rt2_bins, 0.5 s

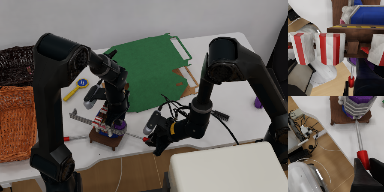R 154 27 68, 34 54 -77, 84 -54 0, 16. L 219 123 119, -2 0 -100, 84 -53 -2, 17. Camera -399 157 989, 63 -12 -77, -19 -98 0

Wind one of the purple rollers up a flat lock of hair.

0 128 128 128 128 128 128 255 127 128 128 128 129 128 255
